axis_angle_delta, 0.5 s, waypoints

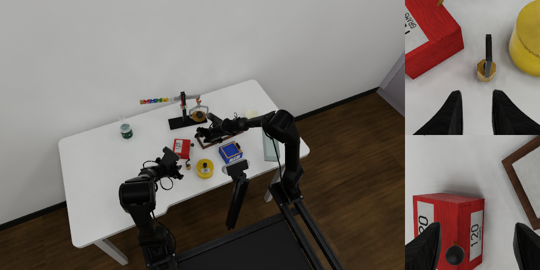R 380 -51 89, 45 45 -78, -36 -70 -61, 50. L 280 108 99, 36 -62 -70, -88 -48 -3, 21. Camera -316 243 1181, 53 -23 -81, -40 -92 0

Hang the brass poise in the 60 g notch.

right position: 3.7 -2.4 0.5; rotation: -0.63 -0.76 0.19 25.7; gripper: 5.0
left position: -0.5 -0.8 -0.1; rotation: -0.36 0.57 -0.74 2.6; gripper: 2.0
